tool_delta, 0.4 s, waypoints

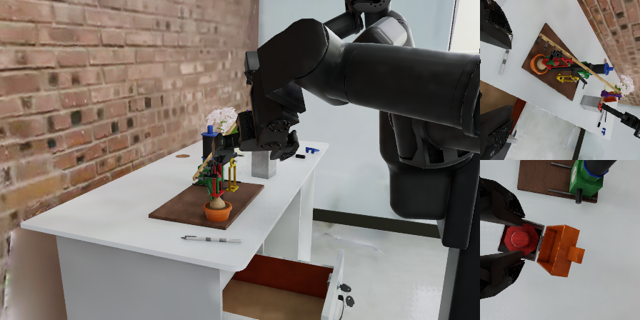R 89 297 1325, -30 95 7, 24 1 97, 39. L 18 213 762, -13 61 78, 99 -1 17, 82. Camera 423, 0 27 96, 100 0 0

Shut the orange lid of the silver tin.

R585503399475530508501 L500500499500500500499
